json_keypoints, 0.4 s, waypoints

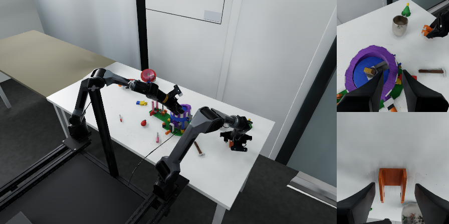R 456 -418 29, 34 19 -92, -46 89 2, 65. L 369 -121 170, 57 -41 -71, -58 -81 0, 31. Camera -458 -636 948, 63 45 -63, 59 -81 1
{"right": {"points": [415.1, -441.8, 139.1, 475.4, -456.3, 27.8, 436.1, -380.5, 29.4]}, "left": {"points": [299.8, -71.1, 255.2, 354.0, -141.1, 170.3, 383.6, -100.0, 170.3]}}

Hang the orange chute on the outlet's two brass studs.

{"right": {"points": [418.1, -440.4, 131.1, 472.1, -440.3, 21.2, 449.2, -397.7, 20.6]}, "left": {"points": [300.2, -71.1, 255.6, 354.0, -141.2, 170.5, 383.4, -100.3, 170.3]}}
